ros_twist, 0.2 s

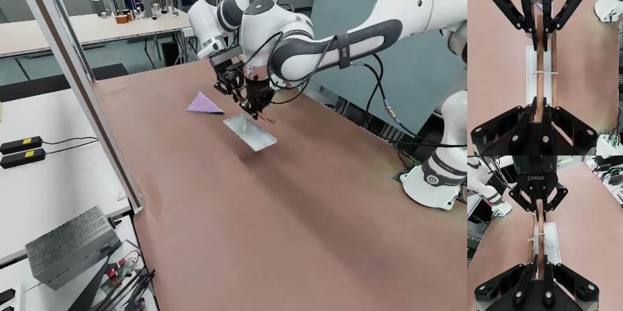R 502 -63 281, -16 55 -82, 98 -1 -20, 15. L 498 72 280, -20 -14 -97, -98 -2 20, 15. Camera 930 623 726, -38 -63 -68, -86 51 0

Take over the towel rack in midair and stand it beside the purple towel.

right_twist: {linear: {x: 0.000, y: 0.000, z: -0.002}, angular: {x: 0.00, y: 0.02, z: 0.00}}
right_gripper: {position: 0.000}
left_twist: {linear: {x: -0.003, y: -0.002, z: 0.001}, angular: {x: -0.02, y: 0.00, z: -0.02}}
left_gripper: {position: 0.000}
